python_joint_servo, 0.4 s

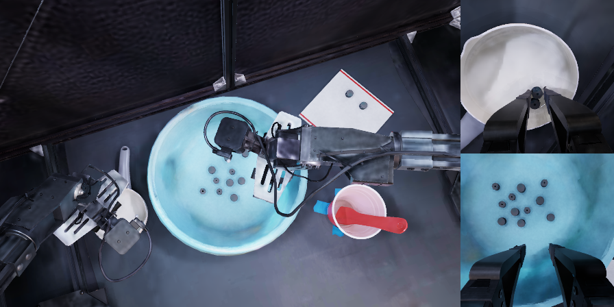R joints -25 26 -11 -3 62 15, 221 4 100, 14 18 -97, 80 -61 0, 29. L joints 60 4 39 -1 58 116, 227 337 23, -16 8 -98, -54 83 16, 13. Camera 132 98 751, 19 -6 -98, -31 -95 0
right.servo_j([-0.428, 0.447, -0.198, -0.055, 1.086, 0.255])
right.gripper.move(0.029)
left.servo_j([1.043, 0.066, 0.674, -0.014, 1.004, 2.021])
left.gripper.move(0.013)

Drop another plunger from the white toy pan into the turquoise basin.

right.servo_j([-0.585, 0.133, 0.150, -0.045, 1.041, 0.239])
right.gripper.move(0.030)
left.servo_j([1.006, -0.009, 0.560, -0.021, 1.149, 1.922])
left.gripper.move(0.000)
